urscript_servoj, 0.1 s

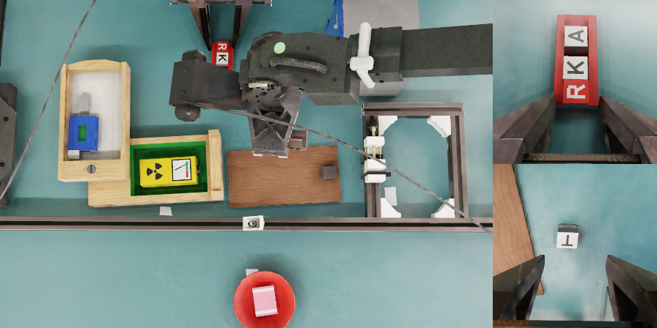R joints -6 28 -4 0 71 -1, 47 -23 57, 0 -10 -99, 100 -9 1, 49. L joints 40 52 -19 -38 96 140, 174 65 13, -79 0 -61, 1 100 -1, 32. Camera -162 14 804, 18 1 -98, 1 -100 -1
servoj([-0.1010, 0.4906, -0.0645, 0.0012, 1.2396, -0.0121]) # right
rq_move(72) # right
servoj([0.6941, 0.9152, -0.3356, -0.6638, 1.6744, 2.4519]) # left
rq_move(133) # left

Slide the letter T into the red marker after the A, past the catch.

servoj([-0.0960, 0.4944, -0.0585, 0.0047, 1.2405, -0.0083]) # right
rq_move(71) # right
servoj([0.6942, 0.9198, -0.3329, -0.6561, 1.6621, 2.4524]) # left
rq_move(255) # left
